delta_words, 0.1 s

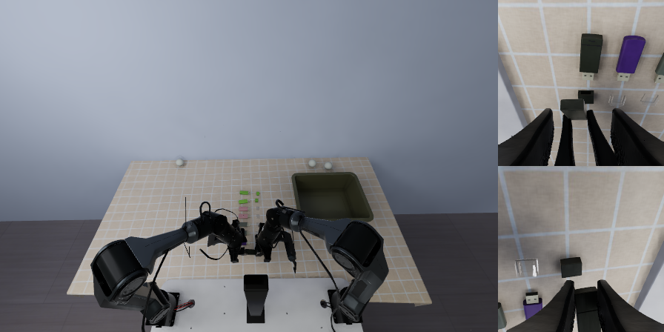R 30 823 238, -28 93 -22, 9 -20 -98, 19. L -28 786 242, 37 93 -5, -1 6 100, 41. Camera 866, -1 78 62, 100 1 0

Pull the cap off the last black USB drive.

R left 9 up 3 cw 1 tipleft 1 close 19 L right 2 down 9 near 3 tipaway 0 open 1
